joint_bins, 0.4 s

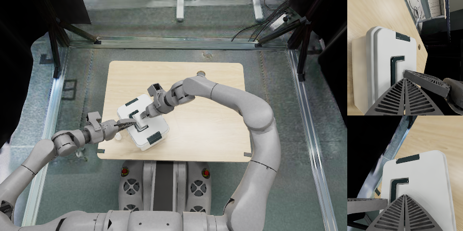R joints 30 -25 -119 -86 142 -41 -8, 488 113 156, 1 55 -83, 50 -73 -48, 0. L joints 104 80 -13 -118 -153 28 16, 455 150 176, 49 -68 -55, 31 -46 84, 0. Camera 28 -40 1308, 38 0 -93, 2 -100 1

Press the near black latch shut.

128 128 128 128 128 128 128 0 153 87 109 90 154 116 149 0
